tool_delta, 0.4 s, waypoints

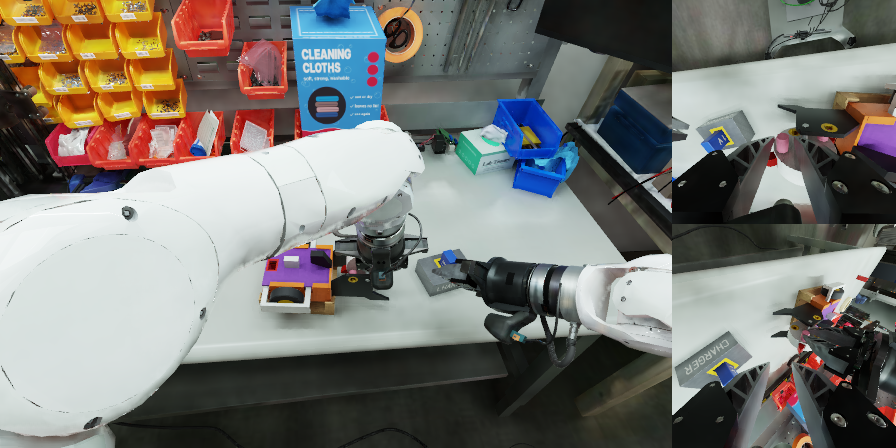R 189 518 379, -60 57 55, -73 -67 -10, 26. L 83 543 408, 11 96 24, -99 10 5, 23. Camera 658, 0 73 69, 100 0 0

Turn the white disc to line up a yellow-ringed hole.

R501499500500500500501 L501509495501501500499
